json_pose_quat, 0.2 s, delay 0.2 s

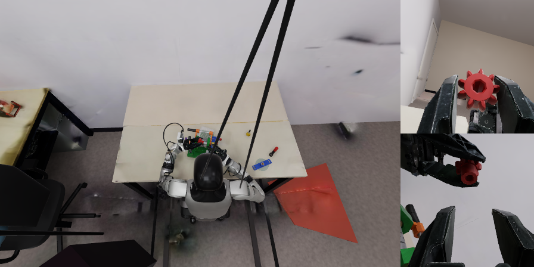R 243 -19 221, 53 75 41, 2 -49 87, 32. L 259 38 258, 4 -86 51, -97 9 23, 30. Camera -179 24 1119, 49 2 -87, 1 -100 -1
{"right": {"position": [0.243, -0.019, 0.221], "rotation": [0.129, 0.242, 0.488, 0.829], "gripper": 0.032}, "left": {"position": [0.259, 0.038, 0.258], "rotation": [0.678, 0.402, -0.291, 0.542], "gripper": 0.030}}

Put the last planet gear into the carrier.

{"right": {"position": [0.236, -0.007, 0.227], "rotation": [0.122, 0.199, 0.495, 0.837]}, "left": {"position": [0.259, 0.039, 0.258], "gripper": 0.001}}
